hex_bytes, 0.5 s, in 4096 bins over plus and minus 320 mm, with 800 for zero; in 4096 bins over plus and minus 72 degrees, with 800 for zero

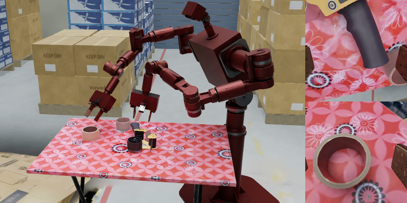R -323 734 1778, -51 71 -49, -70 0 72, 74. L -57 727 1751, -15 98 12, -96 -17 20, 74. Camera 845, 0 34 94, 100 0 0

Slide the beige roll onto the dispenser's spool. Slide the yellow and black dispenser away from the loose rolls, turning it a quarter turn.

7FB8138147F87FF80D8AE7FD80B81C7FA80C7BC16B
